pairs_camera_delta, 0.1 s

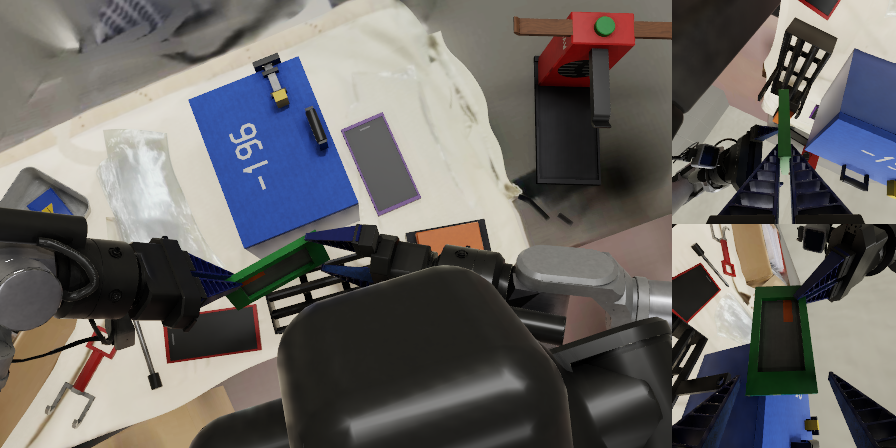R -21 41 915, -95 -9 29, -21 -48 -85, 90. L -134 76 894, 67 12 73, -44 -73 52, 11. Camera 1110, 0 -17 -99

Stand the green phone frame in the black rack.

R: position x=+33 y=+4 z=-6 rotation rx=-0.9 ry=+0.6 rz=+0.6 grip=+1 | L: position x=+0 y=+0 z=+0 grip=-11
